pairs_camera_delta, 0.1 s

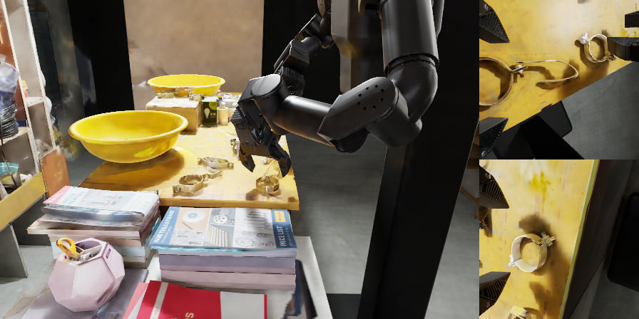R 93 -46 1229, -35 94 5, 26 15 -95, 82. L 87 40 1027, 27 63 73, 89 13 -44, 93. Camera 459, 1 -93 -37

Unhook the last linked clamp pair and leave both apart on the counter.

R: position x=-19 y=-17 z=+12 rotation rx=+0.4 ry=+4.3 rz=-0.5 grip=-1 | L: position x=-2 y=-15 z=+10 rotation rx=+0.1 ry=-1.7 rz=-1.3 grip=+1
